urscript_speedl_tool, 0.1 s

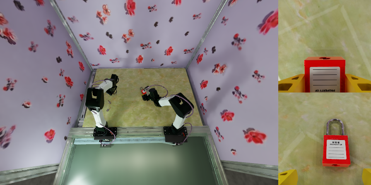R 65 925 511, -45 60 66, 83 0 56, 68. L -291 921 536, -33 92 20, 42 -5 91, 38. Camera 973, 0 87 49, 100 0 0

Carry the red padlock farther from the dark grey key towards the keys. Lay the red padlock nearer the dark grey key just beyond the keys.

speedl(in_tool([-0.025, 0.000, -0.019, 0.00, 0.03, 0.00]), a=5) # right
rq_move(66) # right
speedl(in_tool([0.000, -0.001, 0.014, 0.05, 0.02, -0.08]), a=5) # left
rq_move(185) # left
